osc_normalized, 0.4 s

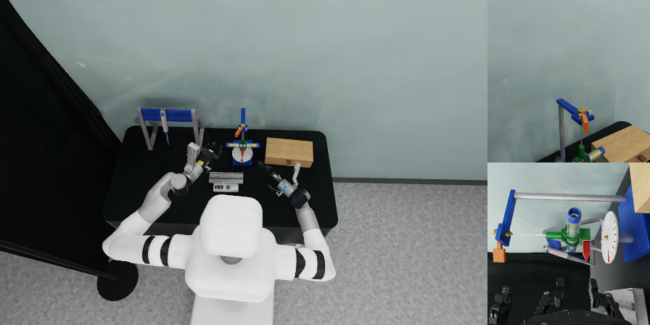R 505 -84 146, 65 76 0, 0 0 -100, 34. L 481 122 329, 88 -45 -14, -46 -89 0, 29. Camera -157 -39 1333, 49 3 -87, 8 -100 1

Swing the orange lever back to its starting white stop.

[0.000, 0.000, 0.000, 0.000, 0.000, 0.000, 0.01, -0.038, 0.057, 0.010, -0.001, 0.004, -0.057, 0.14]
